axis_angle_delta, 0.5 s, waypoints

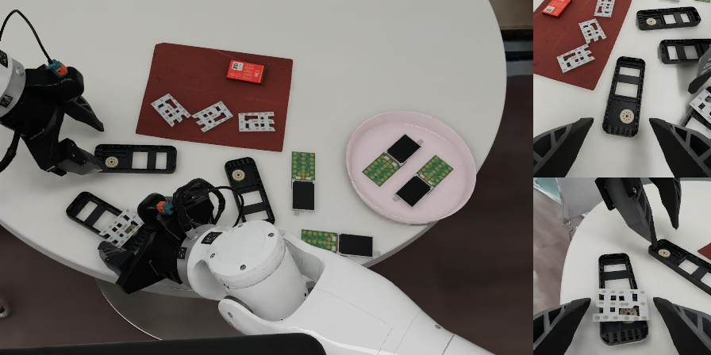R 439 60 17, 55 61 -57, 74 -67 0, 60. L 555 98 37, 8 -57 -82, -99 -13 0, 55. Camera -1 -16 853, 52 -11 -85, -7 -99 8

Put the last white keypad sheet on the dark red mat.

right position: -0.1 0.1 -0.1; rotation: -0.95 0.28 -0.16 0.1; gripper: 4.3
left position: 0.0 0.0 0.0; gripper: 5.6
